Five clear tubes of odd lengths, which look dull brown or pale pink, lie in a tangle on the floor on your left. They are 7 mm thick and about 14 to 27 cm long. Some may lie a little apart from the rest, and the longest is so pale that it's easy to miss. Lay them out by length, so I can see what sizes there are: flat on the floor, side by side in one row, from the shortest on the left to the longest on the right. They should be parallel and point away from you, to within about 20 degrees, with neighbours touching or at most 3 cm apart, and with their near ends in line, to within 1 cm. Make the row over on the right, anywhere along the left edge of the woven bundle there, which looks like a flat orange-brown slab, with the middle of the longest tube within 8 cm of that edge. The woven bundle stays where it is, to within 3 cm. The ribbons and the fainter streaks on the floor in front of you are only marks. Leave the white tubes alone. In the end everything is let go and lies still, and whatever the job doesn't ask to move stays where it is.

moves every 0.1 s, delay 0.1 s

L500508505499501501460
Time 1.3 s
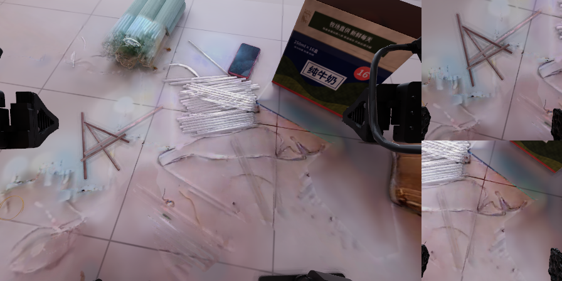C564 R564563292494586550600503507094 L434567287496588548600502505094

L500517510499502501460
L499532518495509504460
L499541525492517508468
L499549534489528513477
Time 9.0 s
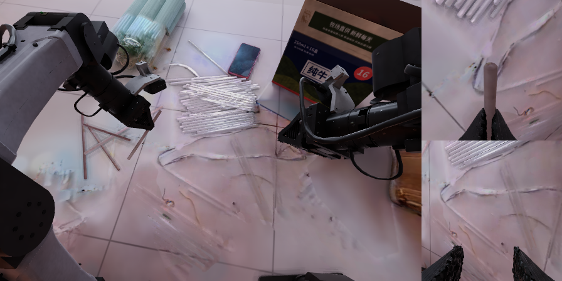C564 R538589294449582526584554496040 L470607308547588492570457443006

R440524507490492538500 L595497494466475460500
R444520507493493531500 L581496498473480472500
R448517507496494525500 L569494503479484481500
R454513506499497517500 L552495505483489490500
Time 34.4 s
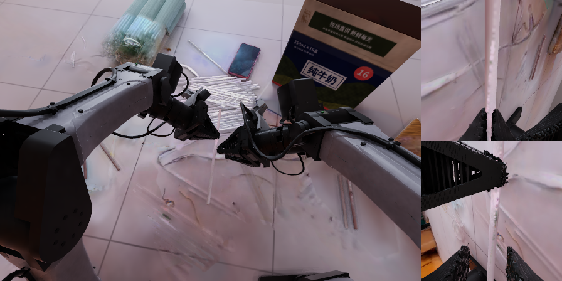C564 R509610295420560508559580490031 L508612309577562490563422499006

R492497504504500505500 L505473499508501494500
R493499501504499505500 L504480500506501496500
R494499499503499504500 L503490500503501498500
R494500499503498504500
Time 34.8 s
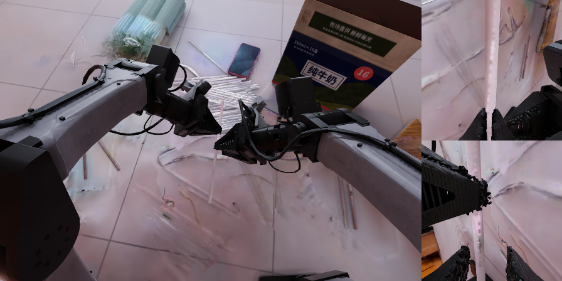C564 R508610297420559511558581490031 L509605309581559493558419493006

R494497499503498504500
R495495500503498504500 L500502500
R496495500502499503500 L499502501
R498496500 L500502501
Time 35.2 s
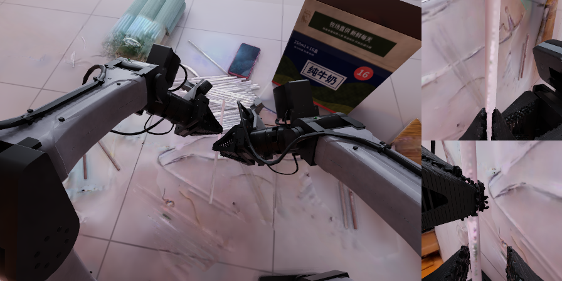C564 R507610297418557511556582491031 L509605309581558493558419493006

R499497500 L500502501
R500498499 L500502501
hold
L500502501
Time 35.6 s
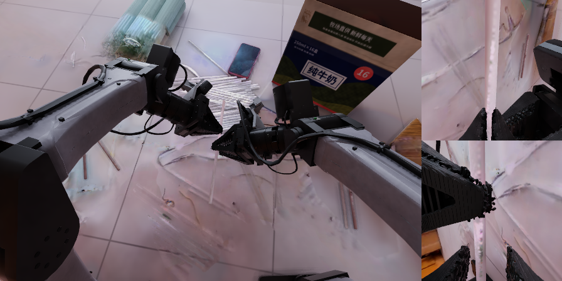C564 R506610297418556511555583492031 L509605308581558493558419493006

hold
hold
hold
hold
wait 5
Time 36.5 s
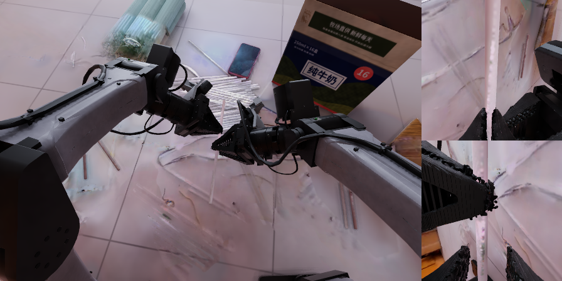C564 R506609297418556511555583493031 L509605309581558493558419492006

L499502500
L499502500
hold
hold
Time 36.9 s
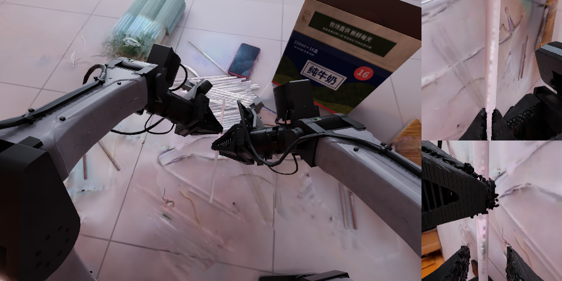C564 R506609297418556511555583493031 L509605309581558493558419492006

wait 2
R500500500500500500474
R500500500500500500474
R500500500500500500488
R501502500
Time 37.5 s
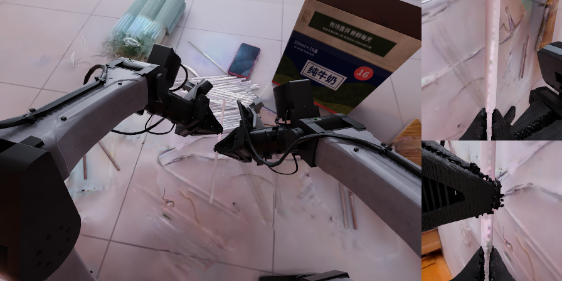C564 R506609297417555511555584493006 L509605309581559493558419492006

R501502500
R501502500
R501502500500500499505 L499499501501499500523
L499499500501499500523
R509501499 L493495500500500500515
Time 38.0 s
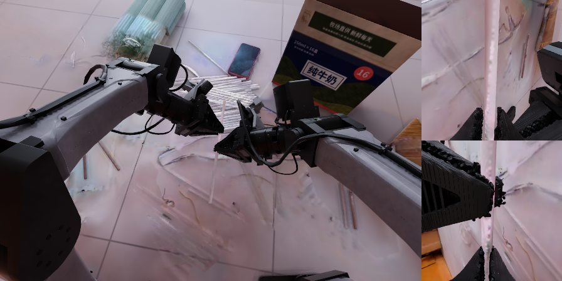C564 R506609297417555511555584493006 L509605309581559493558419492028

R517502498 L488492500
R533502496 L478486500500499501500
R546500496501500498500 L468482501499498502500
R562499492500498494500 L455484498495495508500
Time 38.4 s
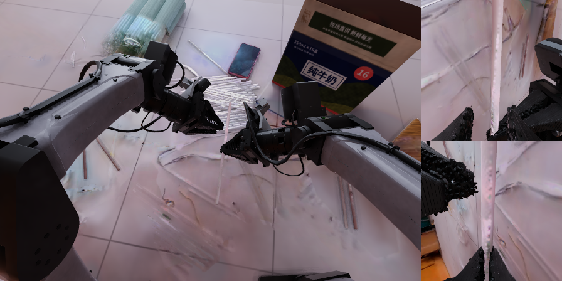C564 R512610297419557512556582491006 L507603310581559494558419491028

R569496488500496491500 L446487494492494513500
R577495488500494484500 L439496487488489520500
R581502485497493478500 L434504482486486525500
R583508480494492474500 L432509478485482529500
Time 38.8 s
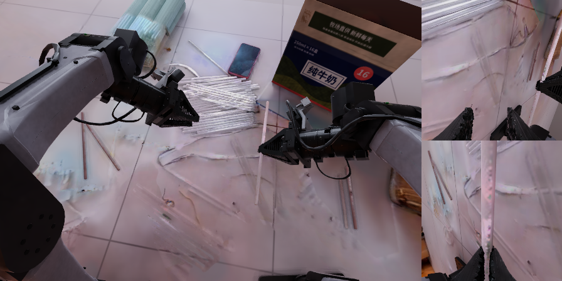C564 R535608296426565517564576490006 L491601312573568497568427501028

R585509477492492472500 L431506478486480531500
R587509477491493472500 L429505477488477532500
R588508478490493471500 L428508476488475532500
R589508479490494471500 L426512475488473532500
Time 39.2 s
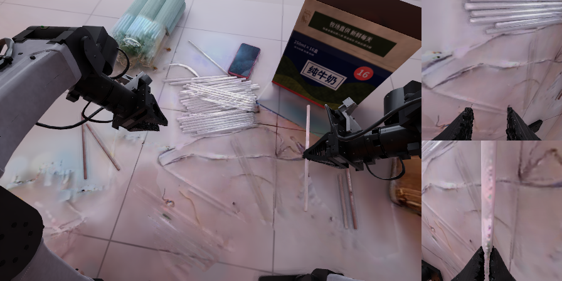C564 R562609293446583515582556488006 L472605311552586502584449520028

R590508480490494471500 L426514476490471532500
R592508481490494472500 L426515476492471531500
R593508482489495472500 L427514479496470531500
R591517483490495474500 L432517485500474528500
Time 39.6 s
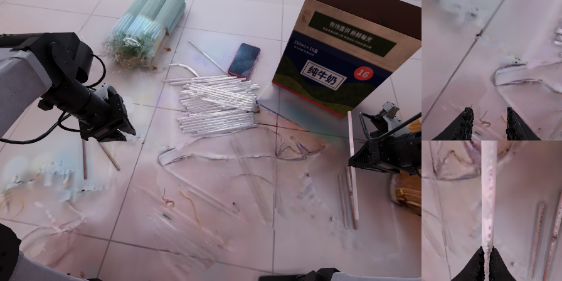C564 R592609289474596510595527486006 L450612307522598503585479548028

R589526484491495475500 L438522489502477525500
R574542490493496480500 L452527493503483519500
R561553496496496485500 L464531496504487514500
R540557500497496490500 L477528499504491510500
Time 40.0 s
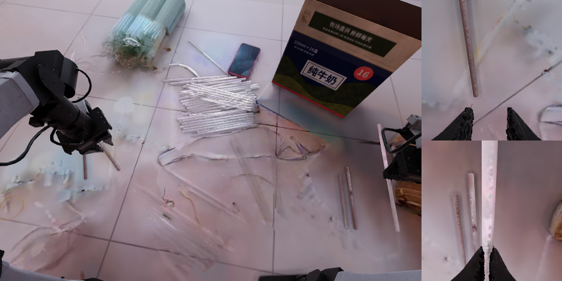C564 R612618285492600504599509486006 L437622304504600504579495561028

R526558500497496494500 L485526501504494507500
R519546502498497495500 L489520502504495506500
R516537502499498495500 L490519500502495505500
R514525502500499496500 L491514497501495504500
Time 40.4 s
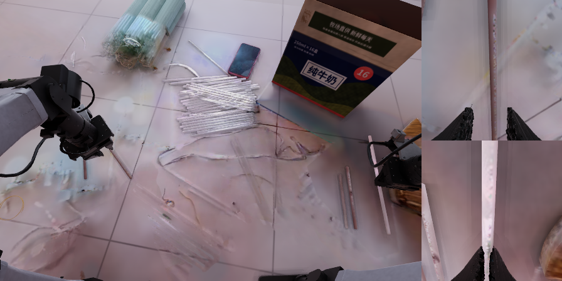C564 R615631285494600503599506488006 L435628305500600508578495562028

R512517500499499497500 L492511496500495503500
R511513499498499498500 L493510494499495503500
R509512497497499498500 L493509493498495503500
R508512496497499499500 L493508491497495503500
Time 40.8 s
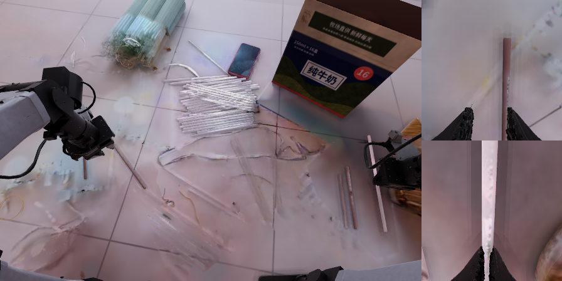C564 R616633286496600505599504489006 L435628306500599510578494562028

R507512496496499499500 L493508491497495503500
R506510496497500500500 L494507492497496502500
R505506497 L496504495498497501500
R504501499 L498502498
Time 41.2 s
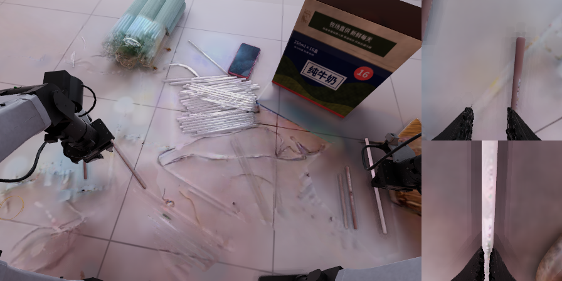C564 R617636285496600502599504489006 L433630305498600508576497565028

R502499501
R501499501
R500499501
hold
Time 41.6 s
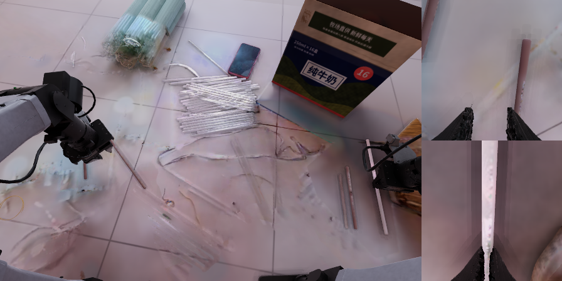C564 R618636284497600502599503489006 L433631304497600507575497566028

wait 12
L508497506500502500500
L515494513
L516496516
L516497519
L510495513
L505494510
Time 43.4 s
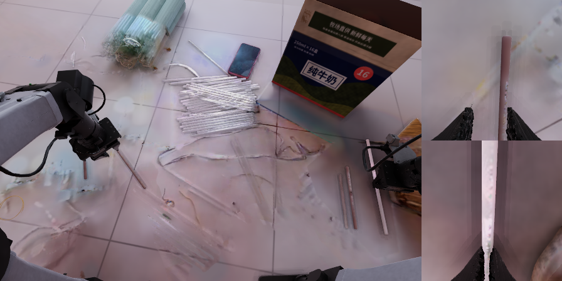C564 R618636284497600502599503489006 L437633307498600506576498564028

L502492510
L502491510
L502491510
L502491510
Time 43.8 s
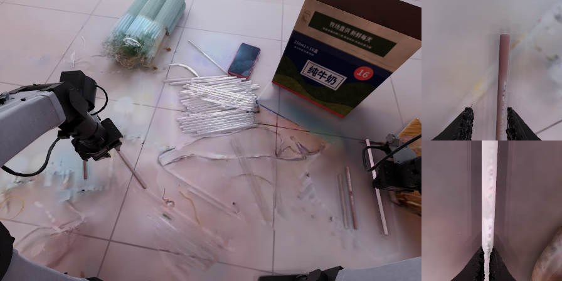C564 R618636284497600502599503489006 L437633307498600506576498565028

L502492508
L502496503
hold
L500500497
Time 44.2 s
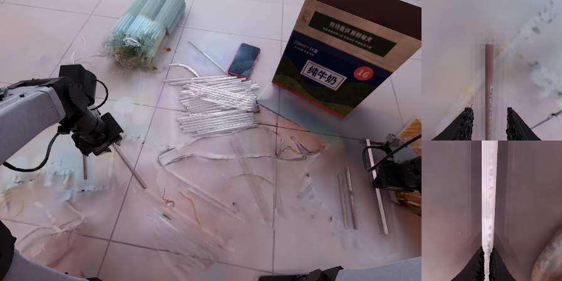C564 R618636284497600502599503489006 L437631310497600509576496565028

L499500497
L499500498
L499500498
hold
hold
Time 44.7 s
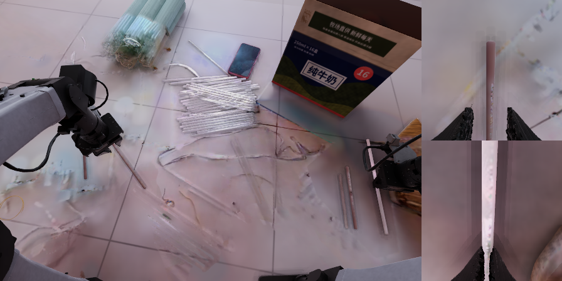C564 R618636284497600502599503489006 L437631309497600508576497565028

hold
hold
R500499500500500500514 L500505501498501500500
R500499500500500500509 L501511502497501499500
R500499500500500500505 L501516501495501499500
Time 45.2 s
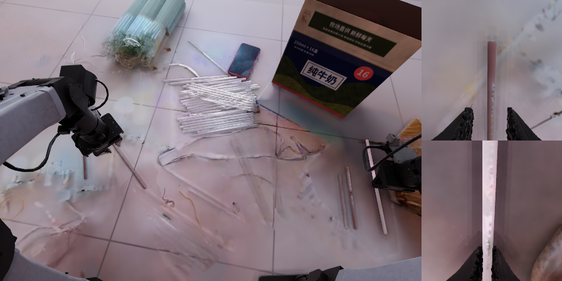C564 R618636285497600502599503489013 L437631309497600507576498565028

L502518500495500499500
L501516500496500499500
L501514501496500499500
L501508502
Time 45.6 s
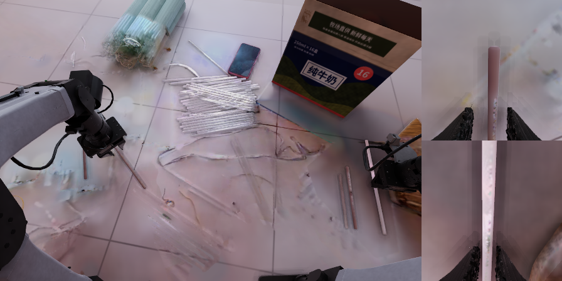C564 R618636285497600502599503489015 L437638309498600500576501565028

L501504502
L502503500
L502503499
L501503499
L501503499
L501503499
L501503499
L501503499
L501503499
L501503499
L501503499500501500477
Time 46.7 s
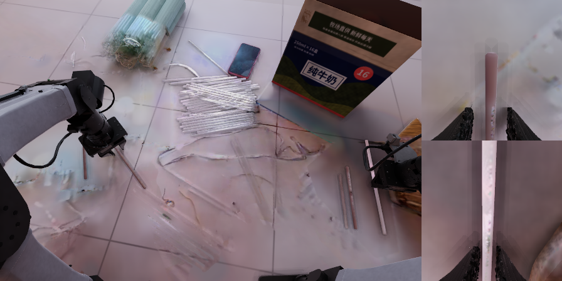C564 R618636285497600502599503489015 L437638310498600500576501565028

L501503499500501500477
L500503498499500500489
L500503498
L500503498
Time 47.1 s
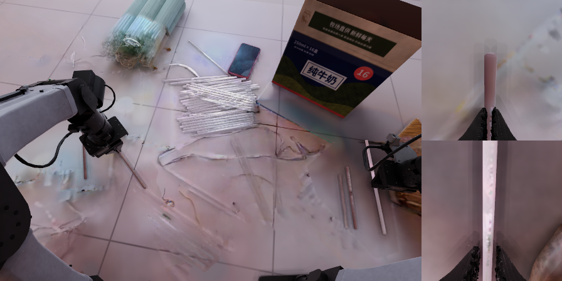C564 R618636285497600502599503489015 L438638310498600501576501565006

L500503498
R500489500 L500493498499500500505
R500478500 L500484498
R498459500500500500517 L500464498500501499500
R494443500500500501517 L501445499
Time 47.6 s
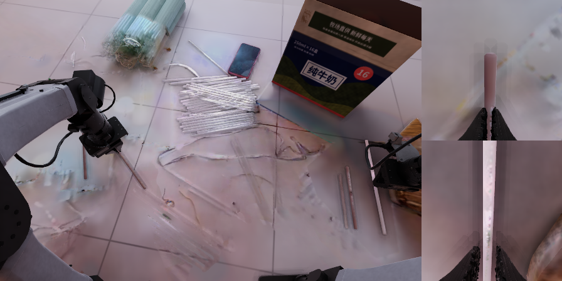C564 R618633285496600501599504489019 L438637310498600499576502565006

R474433500501500506509 L515427500507509492500
R454432499501500512500 L529415498512516485500
R427451498500500521500 L557425495517526475500
R407467502501500528500 L579439496520533467500
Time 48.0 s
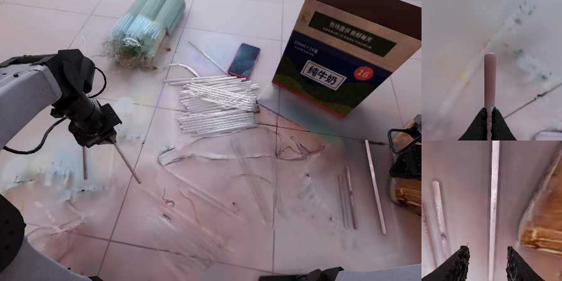C564 R615614287495600504599505489031 L441622311504600503580495560006

R398481503501501532500 L596461496519538461500
R396485504502502533500 L603476495516539457500
R395487503501503534500 L603481498514539455500
R396487504501504535500 L602479502514538452500
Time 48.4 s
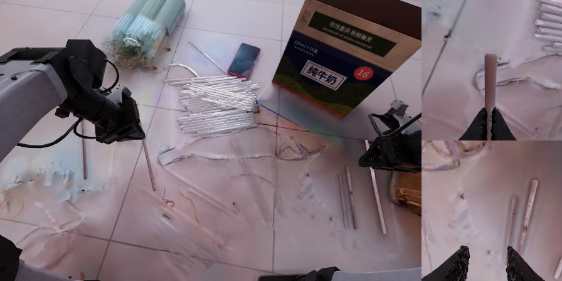C564 R585607290468594505594533493031 L470611307544590506587456524006

R398486505502505535500 L596481505511533455500
R399485506502505535500 L589478507509529459500
R399483507502505534500 L577471509510520468500
R401481511504505534500 L566469509510513475500
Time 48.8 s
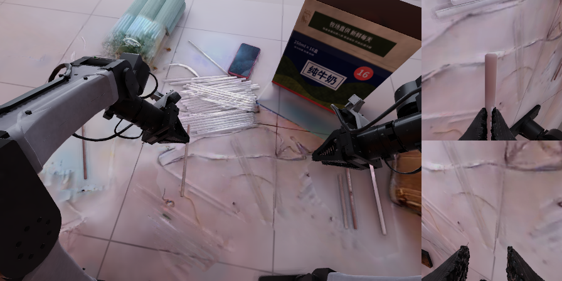C564 R560605291445583504583555493031 L492613306569572491573431503006

R404484514504505532500 L550471507508506482500
R407486516505506530500 L538475509507502486500
R414493518505506524500 L524478510505500489500
R422499519505506520500 L514480509504499491500
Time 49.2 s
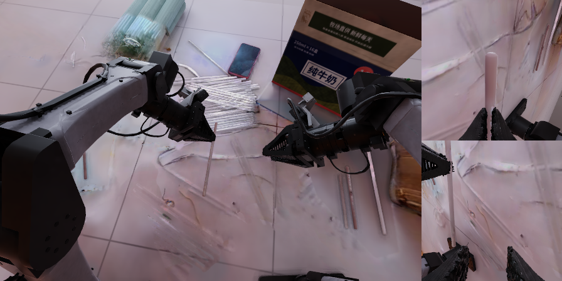C564 R531603292426567505567574493031 L506610306575564487564424494006

R436505520504506515500 L509481508504499492500
R448510520504505511500 L508481507504500492500
R461509518504505509500 L507481506504500492500
R469508516505503507500 L507481505504501492500
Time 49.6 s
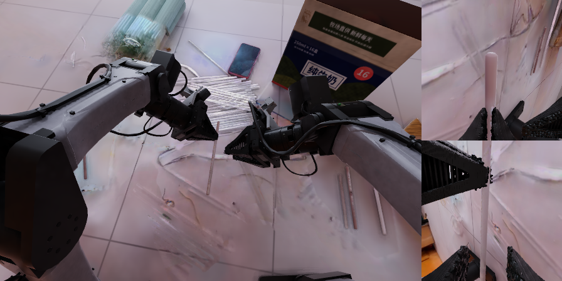C564 R512607294421561507560579491031 L507610307576564488563423495006

R480506512504502506500 L506482505504501493500
R488505508503501505500 L504486504504501495500
R493506505502501504500 L502490502503500497500
R495508502501500503500 L501494500
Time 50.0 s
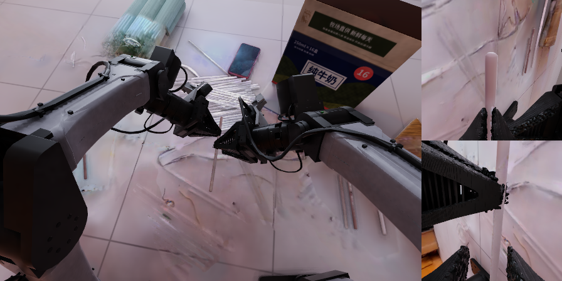C564 R507607297419558511557581492031 L509606308580559489559419493006

R495508500 L500496499
R495507500 L499497499
R495505500 L499497498
R495502501 L499497498
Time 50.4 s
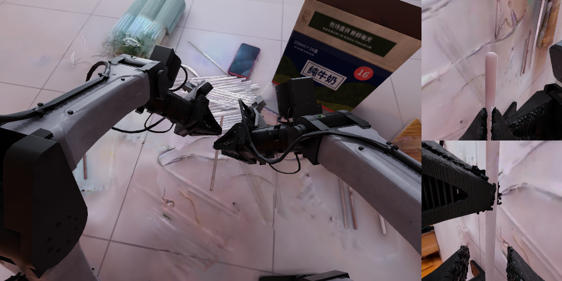C564 R507609297419558512557582491031 L509606308580559489558419492006

R496500501 L499497498
R498499500 L499498498
L499500498
L499503498
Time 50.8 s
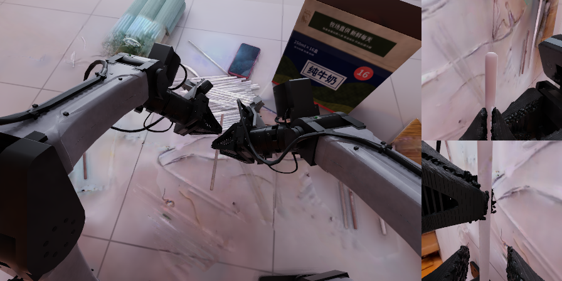C564 R506609298418556512556583493031 L509604308581558490558419491006

L499504498
L499504498
L499503499
hold
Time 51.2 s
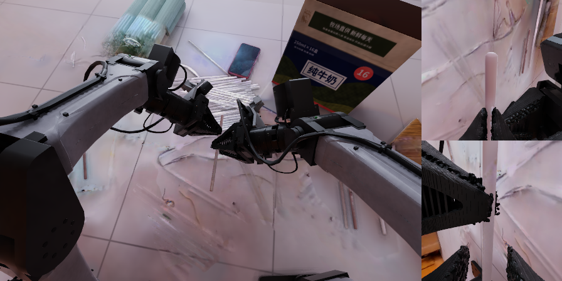C564 R506609297418556512555583493031 L509605308580559490558419492006

hold
hold
R500501499499500500474
R500501499499500500474
R500501499499500500488
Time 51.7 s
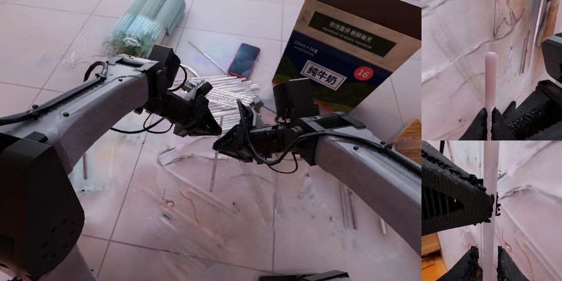C564 R506609297418556511555583493012 L509605308580559489558419492006

hold
hold
hold
R500500499500500500505 L499500501500500500523
L499500501500500500523
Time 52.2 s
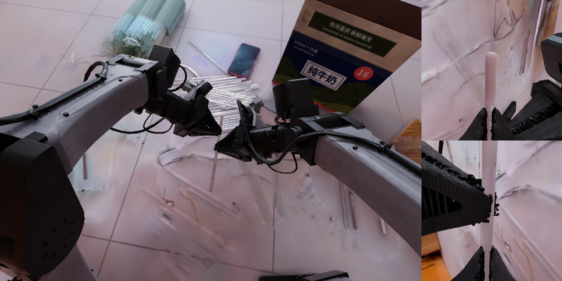C564 R506609297418556511555583493006 L509605308580559490558419492014

R508500498 L491494502500500500515
R516499498 L484489503
R533500494500500499500 L469483503500500502500
R548500492500500497500 L454477505500499504500
